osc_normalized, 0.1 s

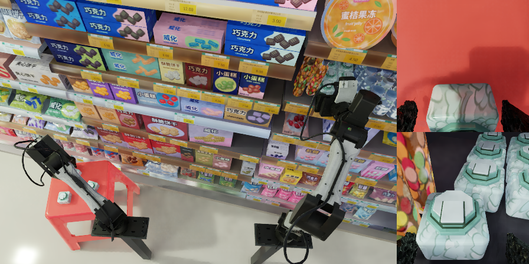R 385 -409 578, 94 8 -33, 8 -100 -1, 75. L 276 651 48, -3 -20 -98, 96 -26 2, 71. Camera -262 -10 1315, 54 3 -84, 6 -100 0

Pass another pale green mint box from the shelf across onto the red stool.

[0.006, 0.003, 0.013, -0.010, -0.019, 0.007, -0.60, 0.000, 0.000, 0.000, 0.000, 0.000, 0.000, -0.53]
